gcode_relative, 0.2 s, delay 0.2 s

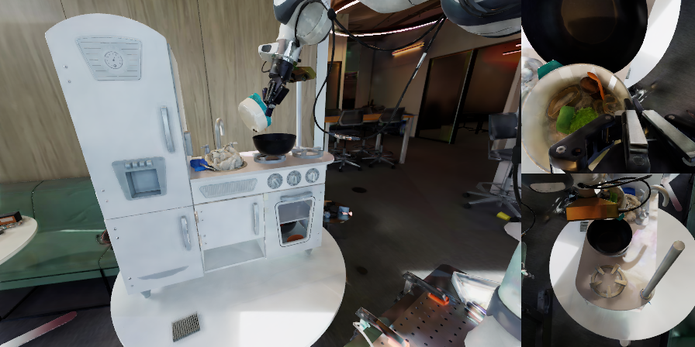R 629 136 186, 0 38 -92, -100 0 0, 6. Camera 3 511 220, 83 -45 -32, -48 -87 -4

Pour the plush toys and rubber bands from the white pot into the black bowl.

G91 G1 X0.2 Y-0.4 Z-0.1 A0.0 B0.0 C0.0 S0.3
